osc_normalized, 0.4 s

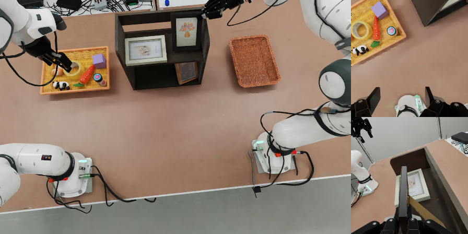R 496 -174 431, -9 87 -48, 95 -7 -31, 14. L 292 364 474, 1 0 -100, -47 -88 0, 75. Camera -145 -13 1113, 30 -2 -95, -11 -99 -1

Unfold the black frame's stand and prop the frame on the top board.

[0.002, -0.004, -0.008, -0.001, 0.005, 0.007, 1.00, 0.000, 0.001, -0.001, 0.000, 0.000, 0.000, -0.67]
